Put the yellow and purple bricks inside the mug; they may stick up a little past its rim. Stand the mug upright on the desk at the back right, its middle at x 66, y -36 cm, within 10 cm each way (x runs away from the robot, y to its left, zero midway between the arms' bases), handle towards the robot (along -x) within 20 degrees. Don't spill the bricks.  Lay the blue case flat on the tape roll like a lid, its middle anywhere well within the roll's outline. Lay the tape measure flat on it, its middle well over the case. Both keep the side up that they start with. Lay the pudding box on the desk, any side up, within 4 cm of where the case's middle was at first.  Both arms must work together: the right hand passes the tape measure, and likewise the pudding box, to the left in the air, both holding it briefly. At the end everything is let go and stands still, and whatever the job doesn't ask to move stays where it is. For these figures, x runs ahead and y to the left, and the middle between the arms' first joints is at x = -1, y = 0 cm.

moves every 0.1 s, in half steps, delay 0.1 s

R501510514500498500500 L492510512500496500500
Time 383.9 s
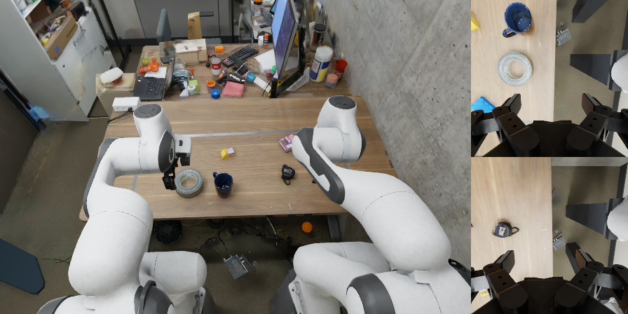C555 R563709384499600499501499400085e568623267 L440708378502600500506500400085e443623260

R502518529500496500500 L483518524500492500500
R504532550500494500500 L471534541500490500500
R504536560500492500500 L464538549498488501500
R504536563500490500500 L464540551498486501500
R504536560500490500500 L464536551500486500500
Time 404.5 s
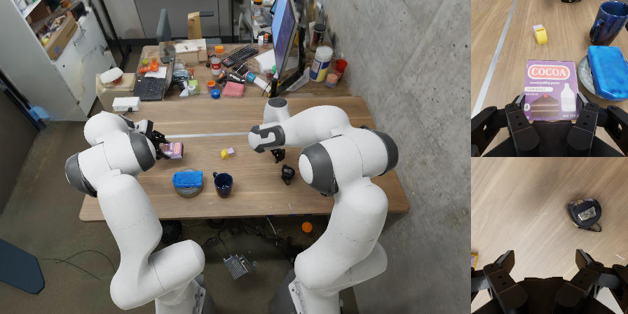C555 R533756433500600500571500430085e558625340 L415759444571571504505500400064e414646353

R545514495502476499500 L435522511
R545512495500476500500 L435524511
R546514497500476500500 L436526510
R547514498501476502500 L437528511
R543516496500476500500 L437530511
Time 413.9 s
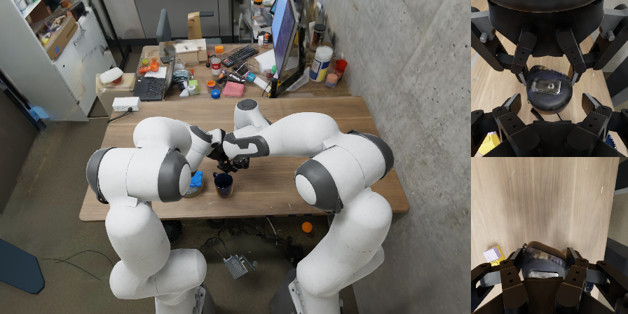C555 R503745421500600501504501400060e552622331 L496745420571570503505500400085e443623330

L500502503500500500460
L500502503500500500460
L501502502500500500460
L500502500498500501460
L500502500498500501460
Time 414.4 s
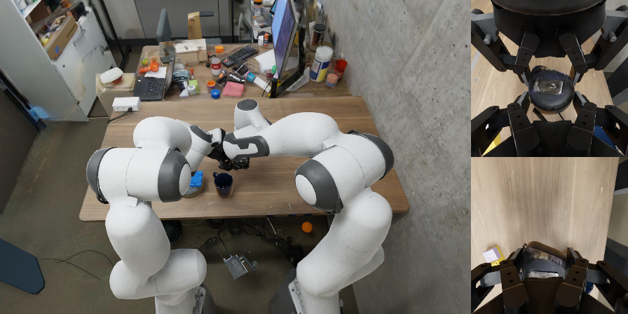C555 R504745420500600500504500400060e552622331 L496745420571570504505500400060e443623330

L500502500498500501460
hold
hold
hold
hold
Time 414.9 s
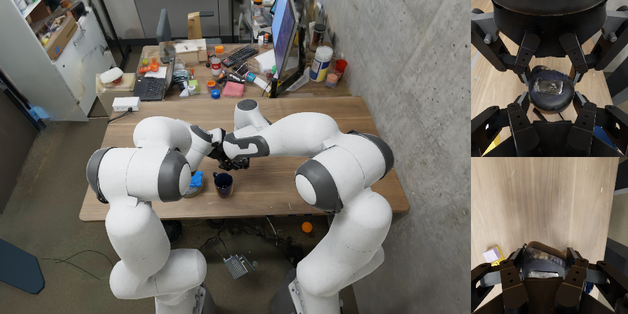C555 R504745420500600501504501400060e552622331 L496745420571571503505500400060e443623331

hold
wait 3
R498498501500500500525
R498498501500500500525
R497496500500500500525
R503500498499500498519
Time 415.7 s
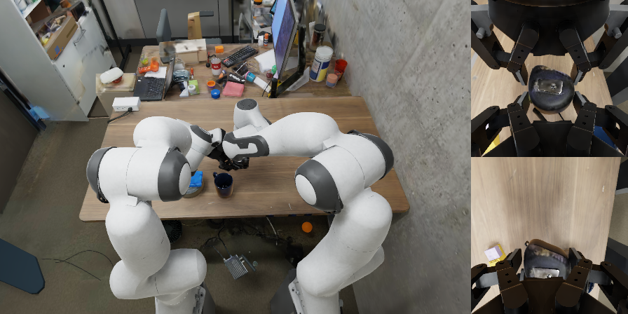C555 R503744421500600501505501400070e552622331 L496746420570571503505499400060e443623331

R509506495499500498510 L483492501
R508508497 L464494500
R508508497 L439498494
R507506499 L431496493
R507506499 L430496492
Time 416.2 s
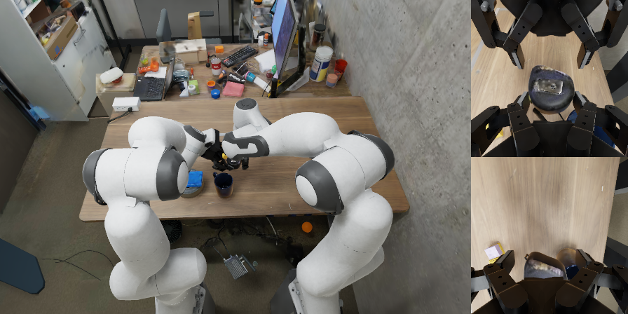C555 R502744421500600501505501400085e552622330 L487746420570571504505500400060e441622330

R506506501 L434496491
R492512509499498496469 L437498488
R479516519499494493469 L436498487
R464522531500490487472 L438502486
R457526536502488483482 L438506486
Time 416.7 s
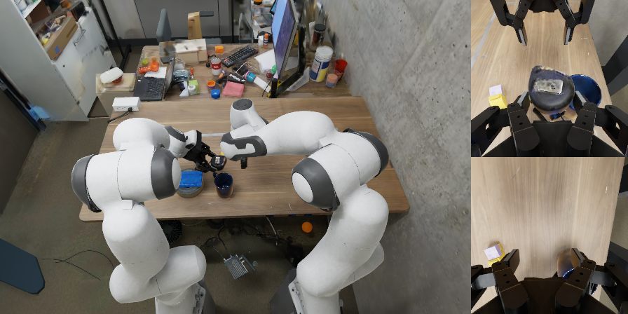C555 R500747423503600501509501400068e550624334 L470746418570571504505500400060e437622329

R455526540502488483491 L442508488
R457526539502488483500 L443510489
R461524541502490483500 L443512489
R460526542504490482500 L444514491
R455528540503488485500 L444514491
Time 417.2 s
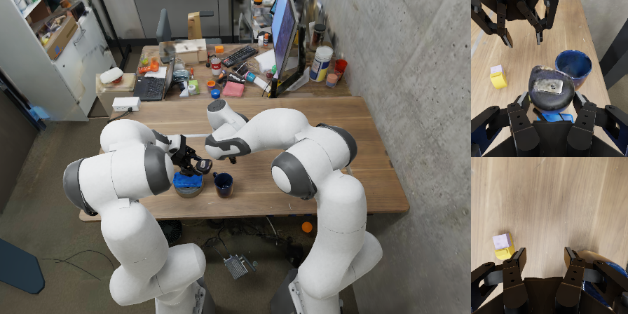C555 R489753433518598505520501402054e540633345 L455749415570571504505500400060e433622329

R458526541503488485500 L447514491
R461524541505488483500 L448516493
R460524542505488483500 L450518491
R459524538503490485500 L459524494
R468520530503492488500 L471524495
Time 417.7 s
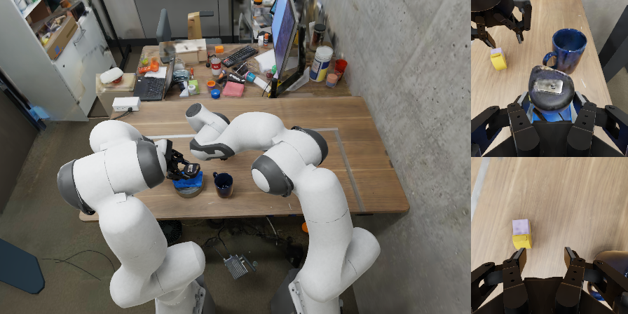C555 R478761442530595511532501405054e529646353 L441754413570571503505500400060e428624332

R476512527503492490500 L480522498
R488506514502496493500 L489512499
R490506513501498494500 L494510499
R490506513502496496500 L500512500
R486508514502496496500 L500516500
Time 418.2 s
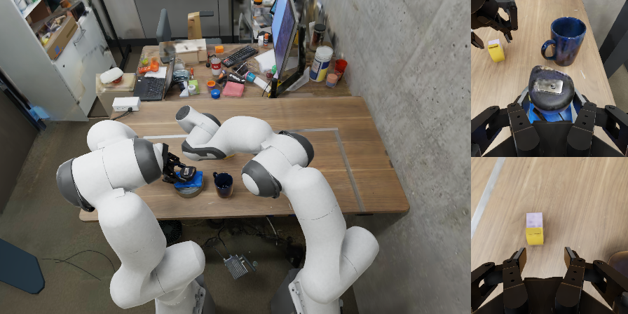C555 R473764447535592515537500407054e523654356 L437758412570571503505499400060e426627335

R489508509501498494500 L500514503
R490506510501498494500 L501510504
R490504510502496496500 L501510502
R492506509 L501512502
R493504508502498496500 L501510502
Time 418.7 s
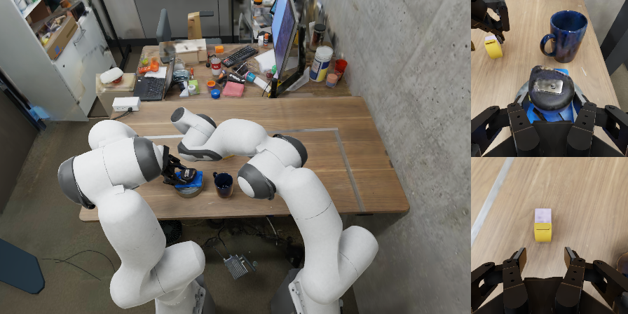C555 R471765450538591517540500408054e520659358 L437761412570571503505499400060e425628337

R497502505 L500504503
hold
hold
hold
hold
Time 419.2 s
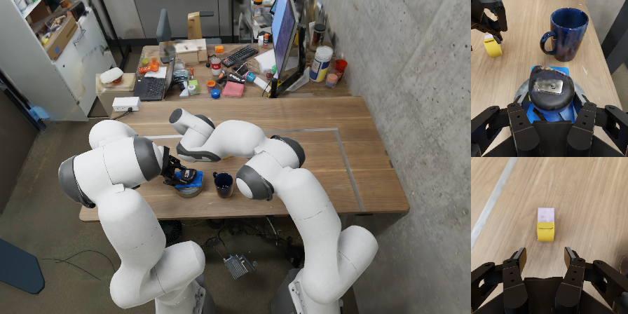C555 R470766450539590518541500409054e519661358 L437763412570571503505499400060e425629338

hold
R504510502 L500498500502500499525
R508522504498502501500 L500498500502500499525
R513538507 L500496500500500500525
R516544510 L502496499500500500518
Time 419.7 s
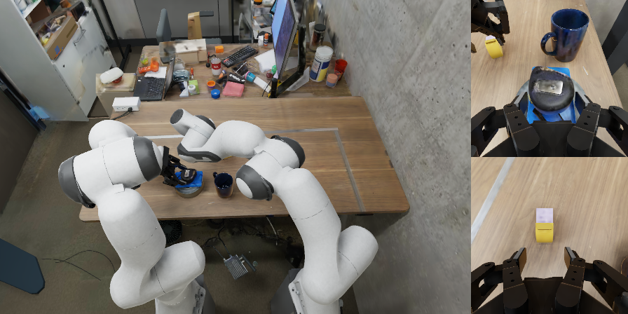C555 R471769451539590517540500408054e519662358 L437762413571571504505500400071e425628338

R516544510 L497482500500500500510
R515542509 L495470497
R515536509 L488452497
R512530508 L485444494
R505514506503502500460 L475446494
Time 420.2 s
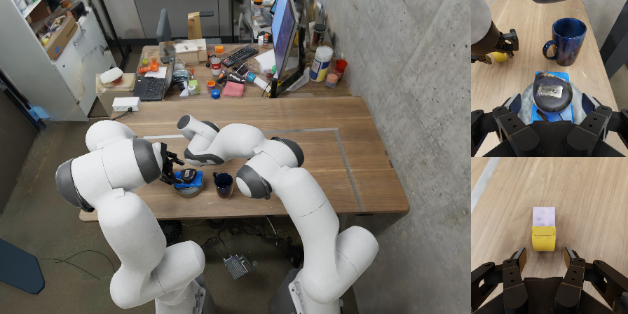C555 R475779452539591517540500408054e519666361 L436755413571570504505501400085e426626334

R500506503502502499460 L469450494
R498502501500500500460 L459458494
R501502502500498500460 L458460495
R501502502500498500468 L456460496
R501504502500500500471 L458460495
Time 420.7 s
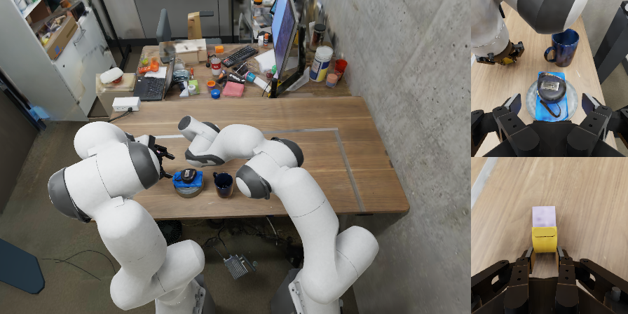C555 R476780453539590517539500408029e519667361 L428744412571570504505501400085e426623328

R501486502500500500471 L458460495
R501468502500500500471 L458460495
R502442493496500508490 L476476496
R503432485494500515490 L493492498
R510438474488502527490 L506504498
